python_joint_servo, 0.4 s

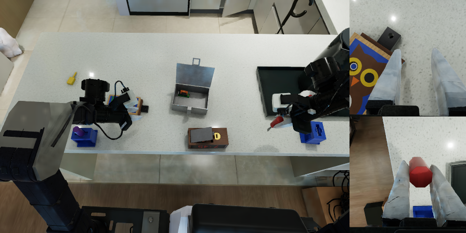R joints 7 112 -95 66 19 -76, 326 -227 148, 3 35 -94, 100 -10 -1, 19. L joints 0 112 -55 2 -38 51, 375 222 65, 34 -62 -70, -87 -49 1, 29. Camera 72 74 691, 43 2 -90, 4 -100 0
right.servo_j([0.116, 1.955, -1.667, 1.147, 0.327, -1.325])
right.gripper.move(0.019)
left.servo_j([-0.004, 1.958, -0.953, 0.027, -0.670, 0.891])
left.gripper.move(0.029)

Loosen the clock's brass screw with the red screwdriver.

right.servo_j([-0.092, 1.946, -1.685, 1.197, 0.348, -1.421])
right.gripper.move(0.000)
left.servo_j([0.153, 1.879, -1.041, 0.252, -0.602, 0.982])
left.gripper.move(0.035)
